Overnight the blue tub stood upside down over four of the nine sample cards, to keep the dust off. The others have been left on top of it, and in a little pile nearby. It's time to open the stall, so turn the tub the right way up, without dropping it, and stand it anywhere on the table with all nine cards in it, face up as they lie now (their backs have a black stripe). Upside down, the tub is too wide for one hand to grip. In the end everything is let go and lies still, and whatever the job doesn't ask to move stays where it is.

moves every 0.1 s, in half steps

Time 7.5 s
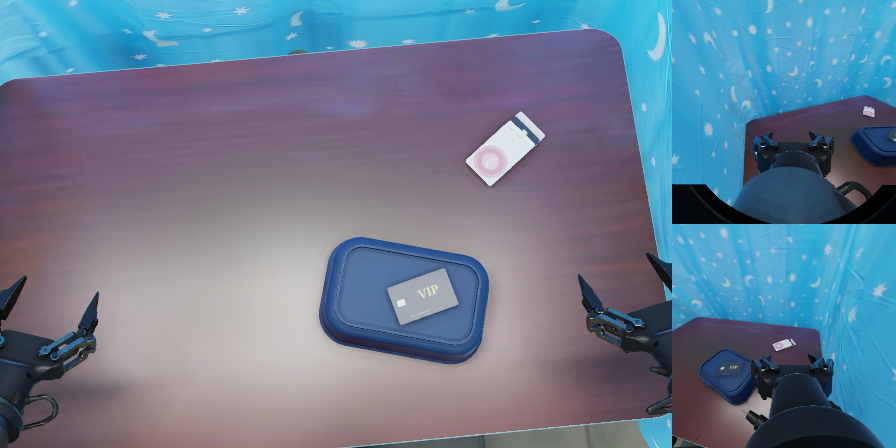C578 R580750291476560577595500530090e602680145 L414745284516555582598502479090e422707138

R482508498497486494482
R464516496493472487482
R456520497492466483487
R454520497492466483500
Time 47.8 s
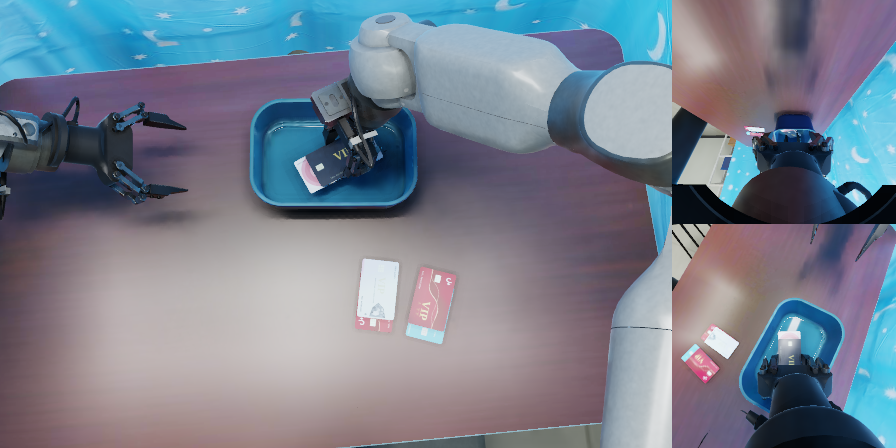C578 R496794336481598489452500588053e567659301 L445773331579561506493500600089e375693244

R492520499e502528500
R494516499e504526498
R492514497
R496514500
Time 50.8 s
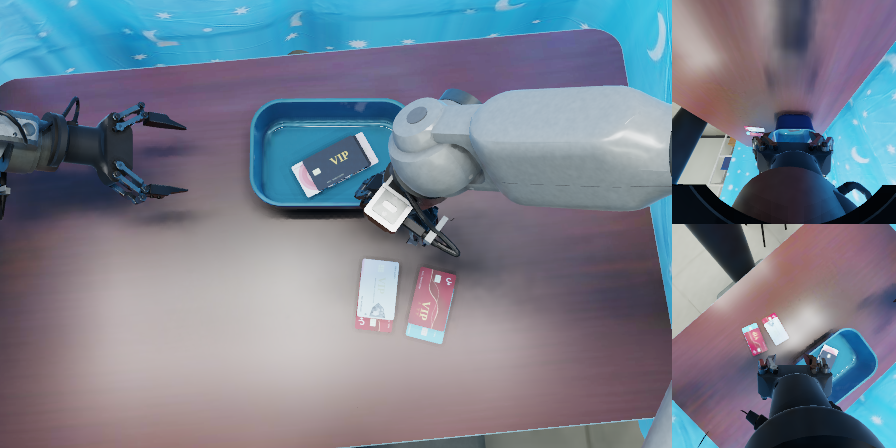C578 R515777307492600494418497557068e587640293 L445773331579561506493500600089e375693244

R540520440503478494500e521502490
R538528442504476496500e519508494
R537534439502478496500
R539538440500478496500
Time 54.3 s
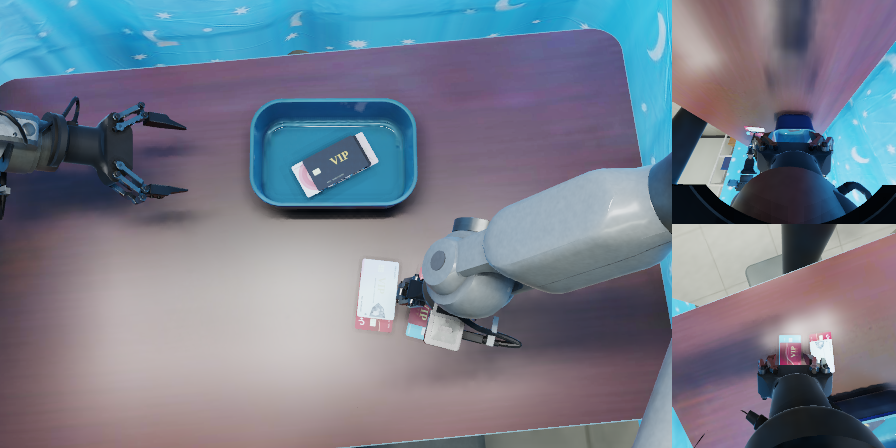C578 R531801283500600499403500523068e585650295 L445773331579561506493500600089e375693244

R498508504
R500508502
R500506502
R500506502
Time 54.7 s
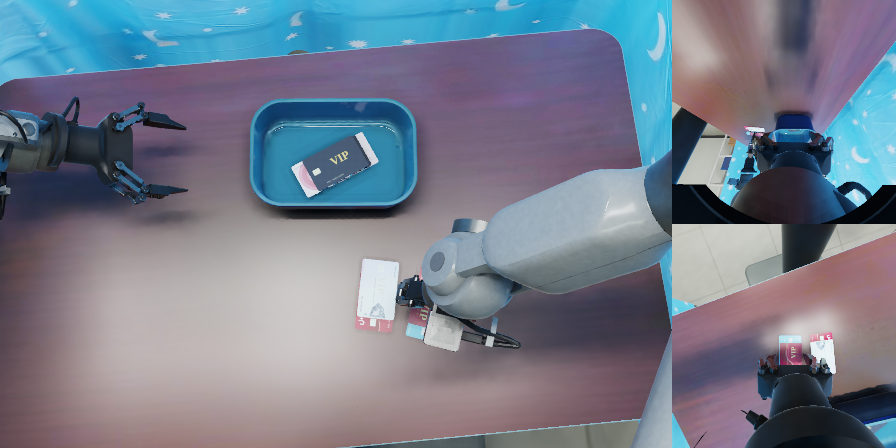C578 R531802283500600499403500523068e585651296 L445773331579561506493500600089e375693244

R498508504
R500508504
R500506504
R500500500
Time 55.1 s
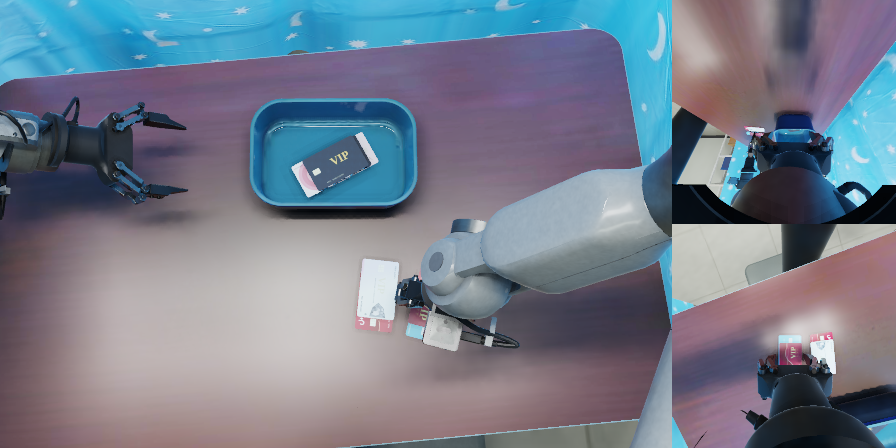C578 R531802283500600499403500523069e584652296 L445773331579561506493500600089e375693244

hold
hold
hold
R500500500500500500493
R500500500500500500493
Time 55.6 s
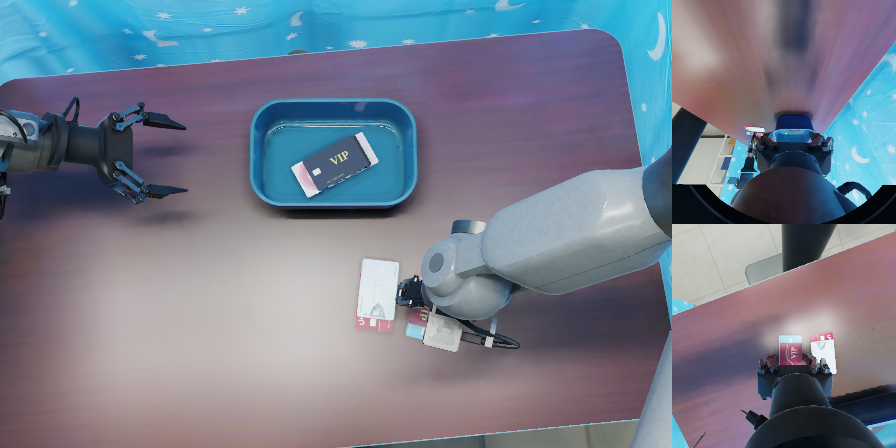C578 R531802283500600499403501523067e584652296 L445773331579561506493500600089e375693244

R498500502500500500486
R498502502500500500486
R498502502500500500486
R500498500500500500486
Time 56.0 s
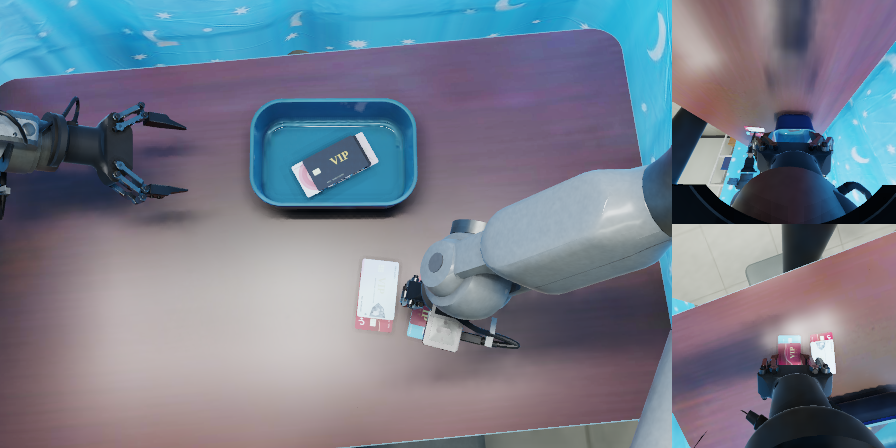C578 R531802283501600499403501523053e584651296 L445773331579561506493500600089e375693244

R500498500500500500487
R500498502500500500487
R500498502500500500493
R500498502500500500493
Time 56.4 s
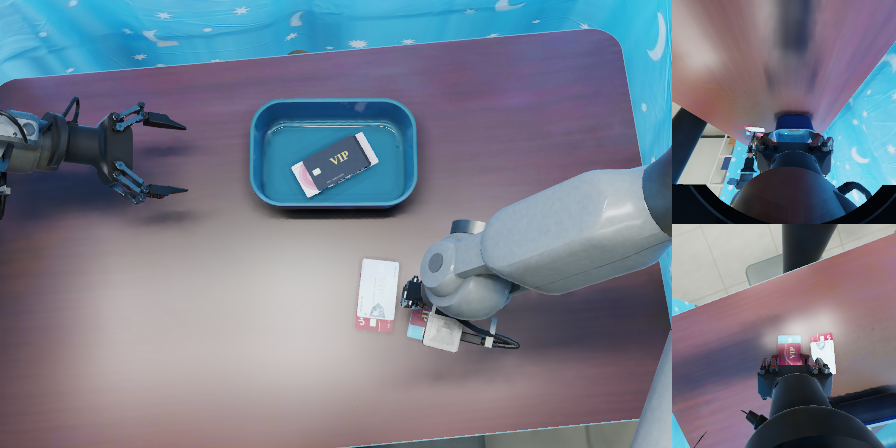C578 R531802283501600499403501523053e584651296 L445773331579561506493500600089e375693244

R500490502500500500493
R500482502
R500460502
R500440502
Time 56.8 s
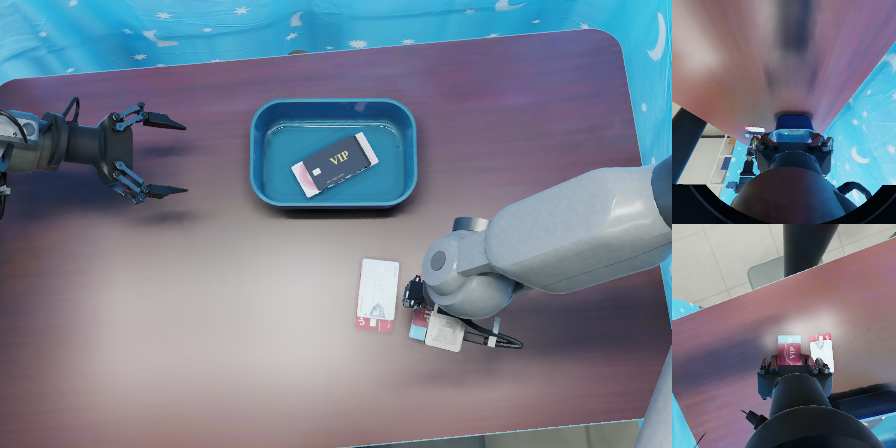C578 R532797282501600498403501523053e585648295 L445773331579561506493500600089e375693244

R497456506
R497484508
hold
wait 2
R493456511
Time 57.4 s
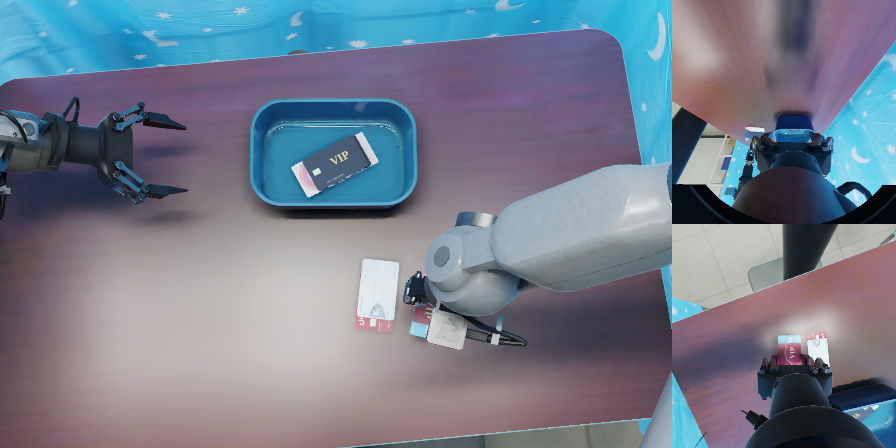C578 R532792283501600498403501523053e587642293 L445773331579561506493500600089e375693244

R486414521
R469396547
R464402557
R459434566
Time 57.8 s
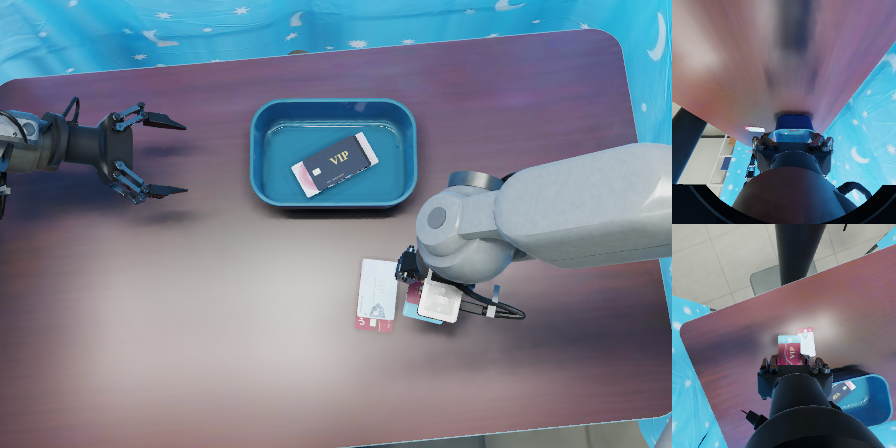C578 R527775290501600498403501523053e589632289 L445773331579561506493500600089e375693244

R456462572
R459476566
R457486564e474506513
R457494566e472514517
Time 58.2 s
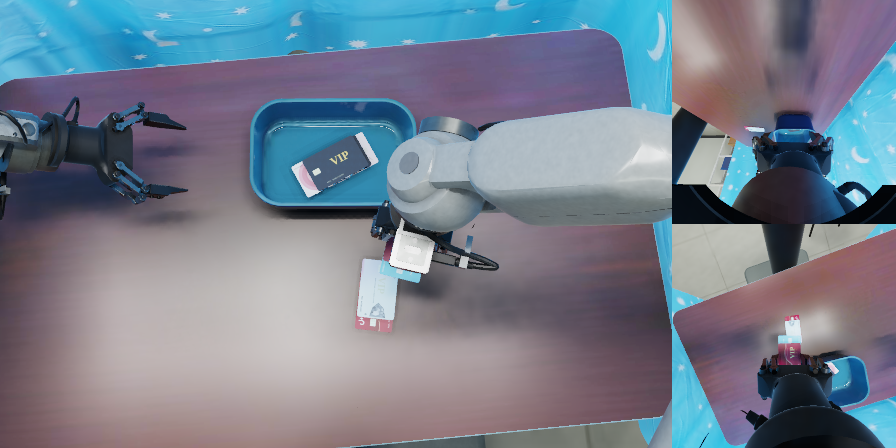C578 R519770303501600499403501523053e584630291 L445773331579561506493500600089e375693244

R455502562
R455502562
R455502562
R457500562
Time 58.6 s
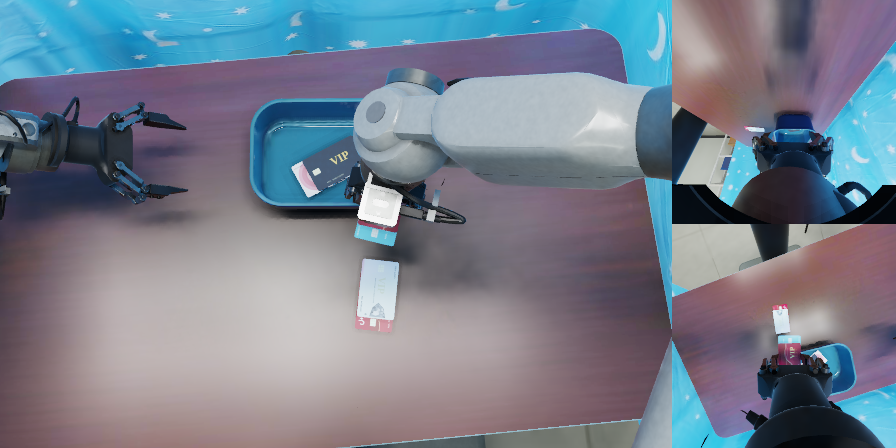C578 R511770315501600499403501523053e577633294 L445773331579561506493500600089e375693244

R455502562502500502490
R455502562
R458502560
R456512560
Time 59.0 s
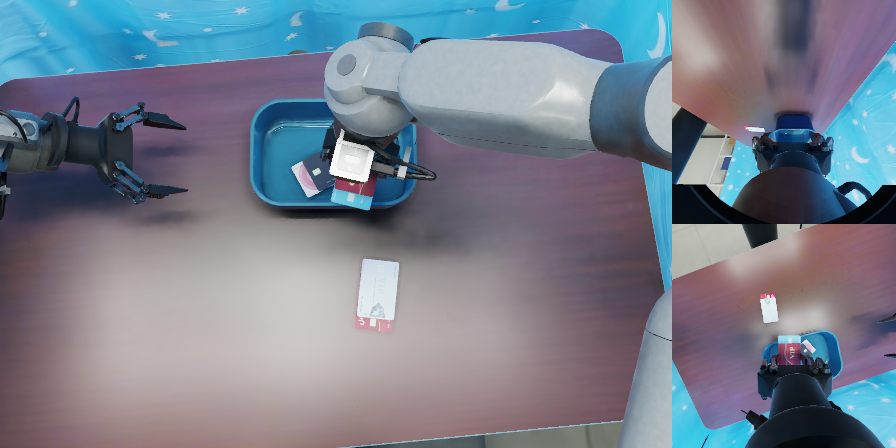C578 R503770327500600499403500523053e569637297 L445773331579561506493500600089e375693244

R456522558e462552520
R458526552e468560519
R468548533
R480566518
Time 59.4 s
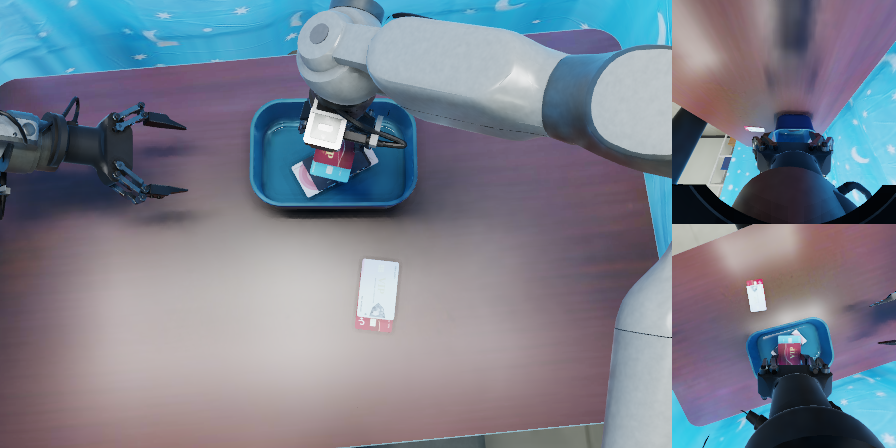C578 R496777337499600500403499523053e563647300 L445773331579561506493500600089e375693244

R489572507
R494546503e495550506
R498536498e506546503
R496536496
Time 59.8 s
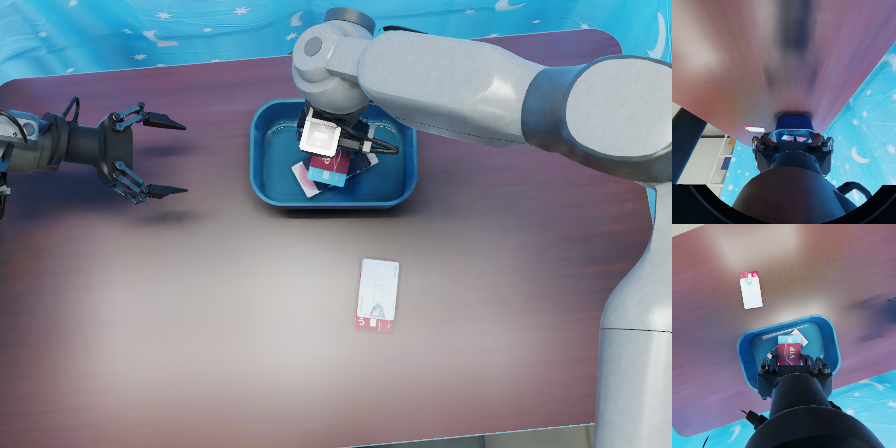C578 R495786337500600500403500523053e561656302 L445773331579561506493500600089e375693244

R501538494
R500530496
R500524496e508532499
R500520498e510534499
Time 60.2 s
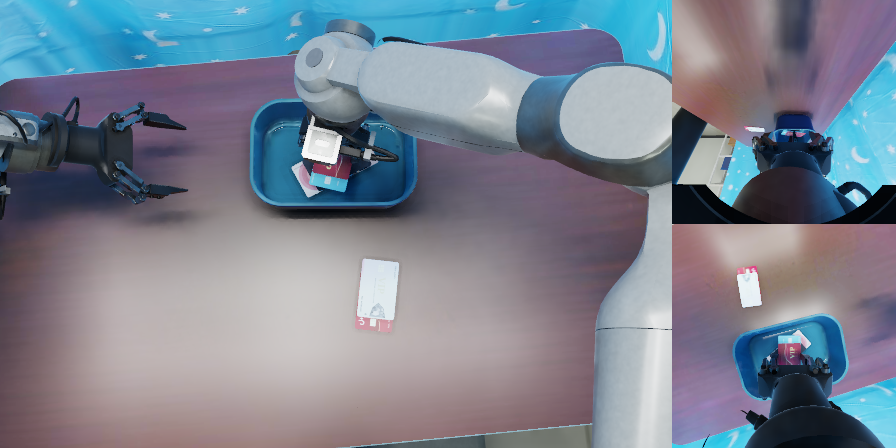C578 R496792337500600500403500522053e562661302 L445773331579561506493500600089e375693244

R498518496
R500514498
R500512500
R498512500
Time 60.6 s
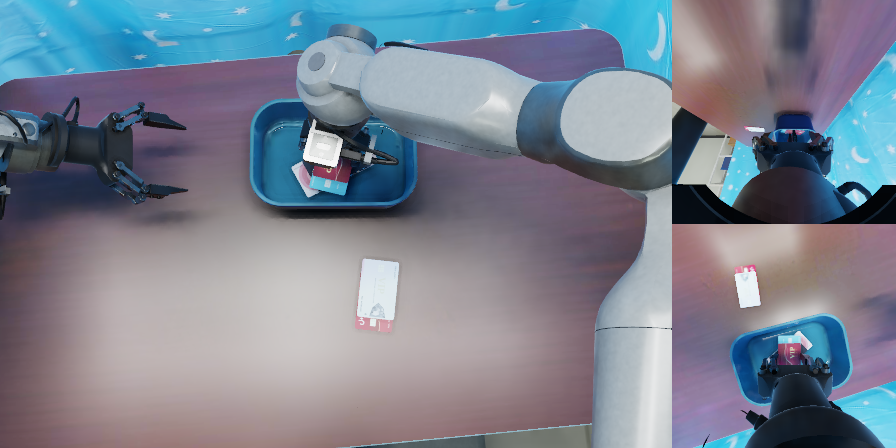C578 R496794337500600499403500523053e562664302 L445773331579561506493500600089e375693244

R498512500e508526497
R498508498500500500517e512528497
R498506496500502502517
R500502500500502500513
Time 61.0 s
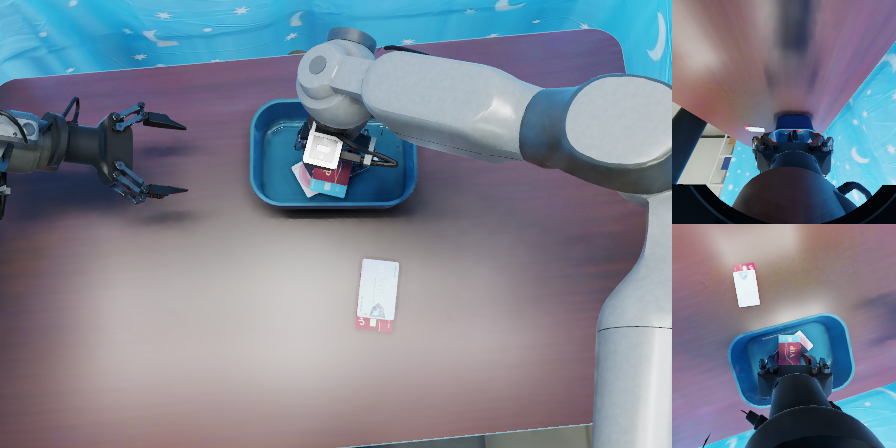C578 R496796337500600500403500523066e564667301 L445773331579561506493500600089e375693244

hold
hold
R496502498
hold
hold
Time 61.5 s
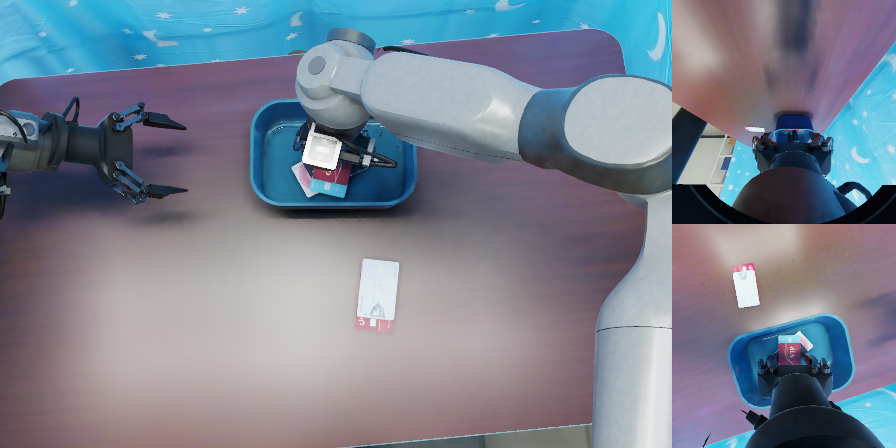C578 R496796337500600500403500523068e564667301 L445773331579561506493500600089e375693244

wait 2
R503460490
R508418479
R512400467502496502500
R519408454
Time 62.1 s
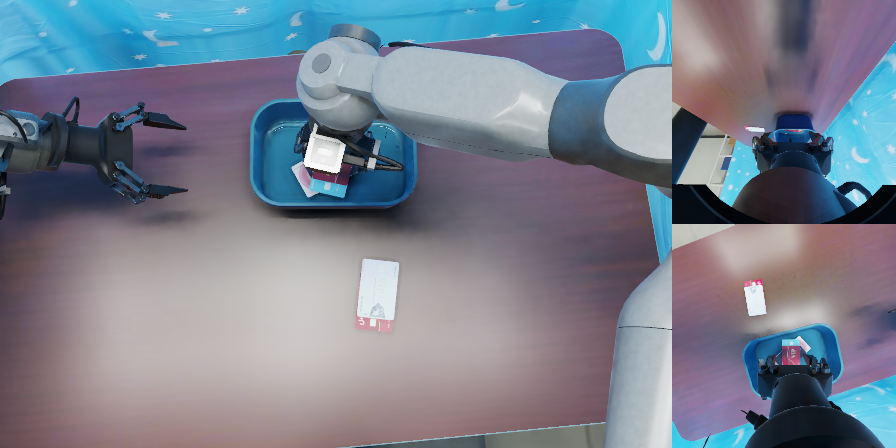C578 R497782330500600500403500522068e570659300 L445773331579561506493500600089e375693244

R523442438500496500500
R523468436
R523484438500496500500
R527496436500494500500
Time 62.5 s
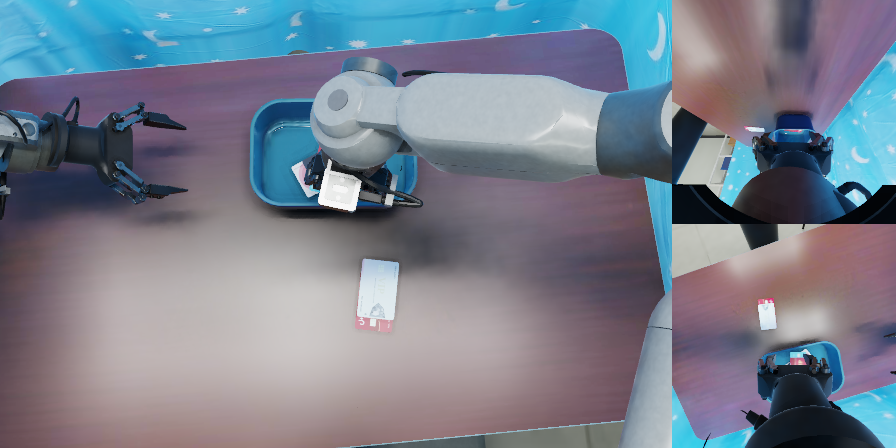C578 R501776318500600500402500520068e578653298 L445773331579561506493500600089e375693244

R525506434
R525512434500496500500
R523520436
R523528436498496500500
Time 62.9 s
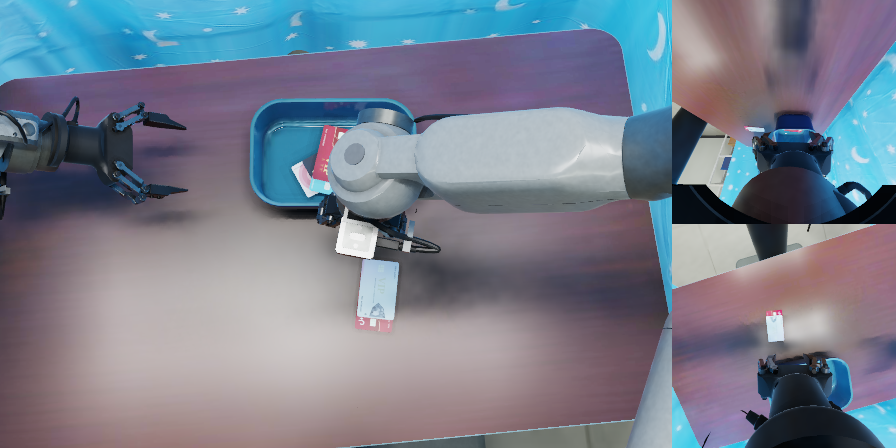C578 R505779306500600500402499518068e582653297 L445773331579561506493500600089e375693244

R523532438
R520540442498496500500
R520546444
R518544446498496500500
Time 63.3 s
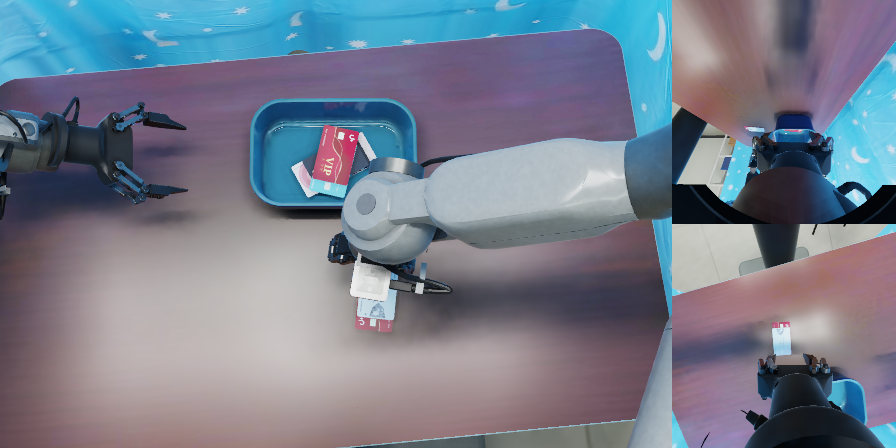C578 R508786295499600500401499515068e584657296 L445773331579561506493500600089e375693244

R514528463
R508526477
R508528483
R508530481
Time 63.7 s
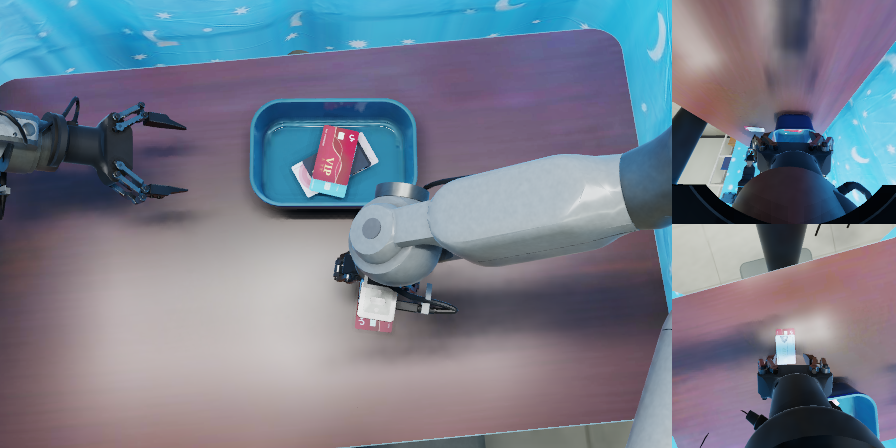C578 R510792291499600500401499515068e584660296 L445773331579561506493500600089e375693244

R506524485500498500500
R503520488
R503516490
R503514490
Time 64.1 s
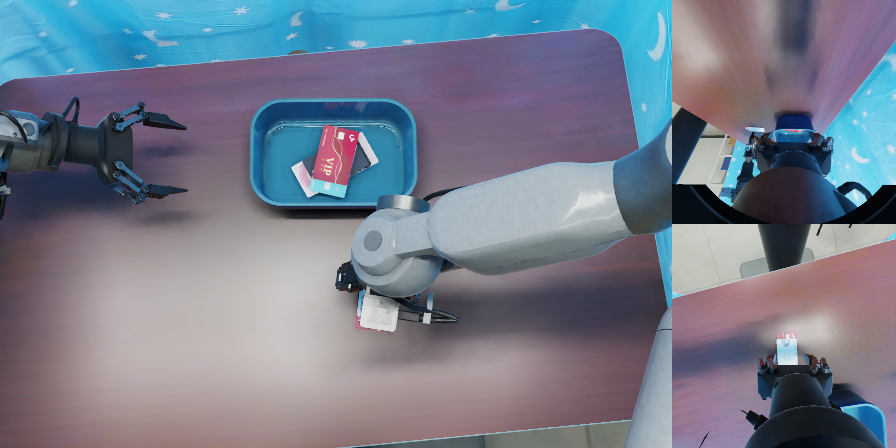C578 R510795288499600500401499514068e584663297 L445773331579561506493500600089e375693244

R503512492
R503512494
R503512494
R503510494
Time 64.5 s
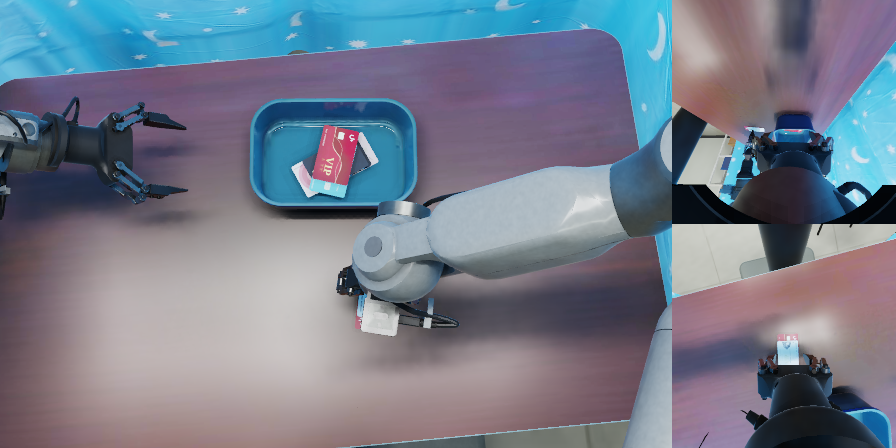C578 R511797287499600500401499514068e583664297 L445773331579561506493500600089e375693244

R502506496
hold
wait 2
R502506500500498500500
R502510500
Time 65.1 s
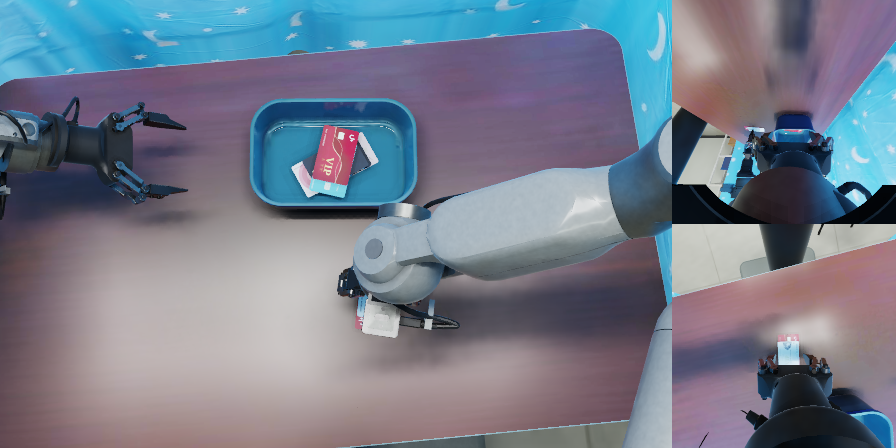C578 R511798287499600500401499514068e583665297 L445773331579561506493500600089e375693244

R502510498
R502508498
R502508498
R500508500
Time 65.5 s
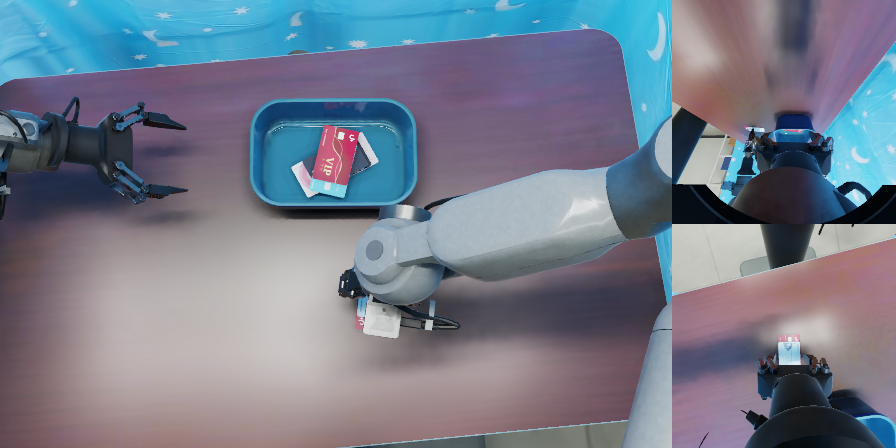C578 R511800287499600500401499513068e583666297 L445773331579561506493500600089e375693244

R500508500
R500508500
R500508498
R500506498
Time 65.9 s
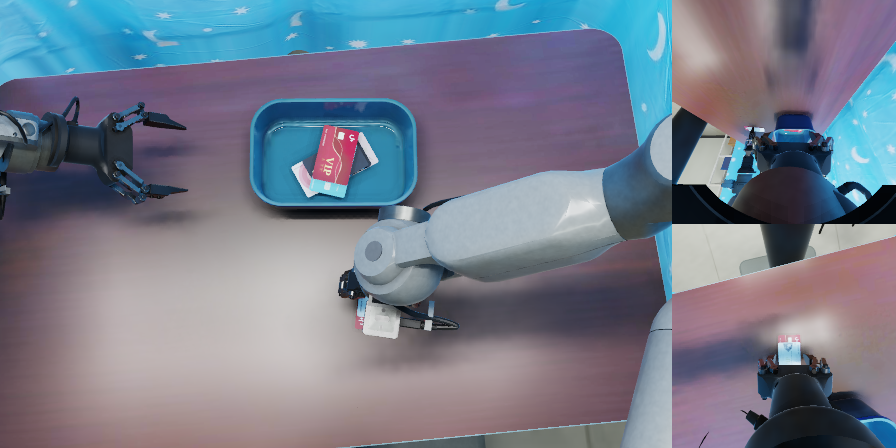C578 R511801287499600500401499513068e582667297 L445773331579561506493500600089e375693244

R500506500
R500506500
R500508500
R500508500
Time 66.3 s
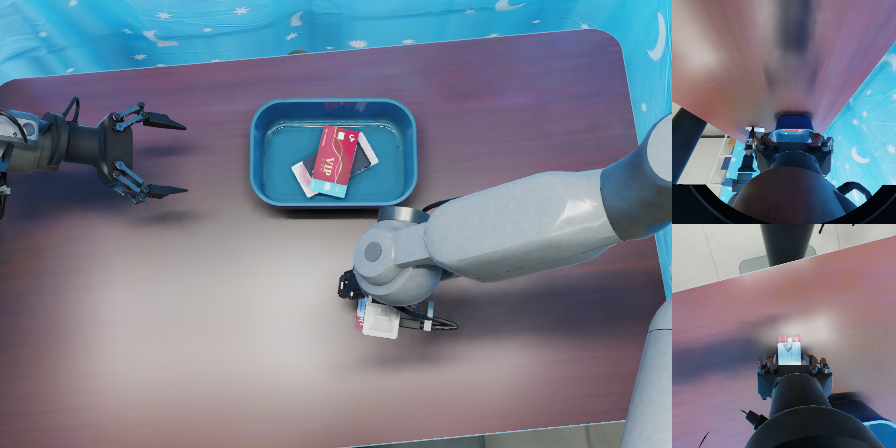C578 R511802287499600500401499513069e582667297 L445773331579561506493500600089e375693244

R500500500
hold
R500498500
hold
R500498500500500500493
R500500500500500500493
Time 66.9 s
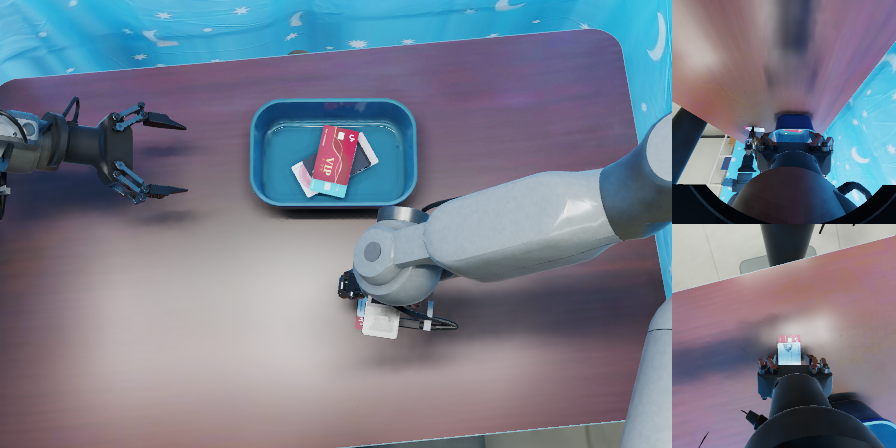C578 R511802287500600500401500513066e582667297 L445773331579561506493500600089e375693244

R500500500500500500486
R500500500500500500486
R498500500500500500486
R498500500500500500486
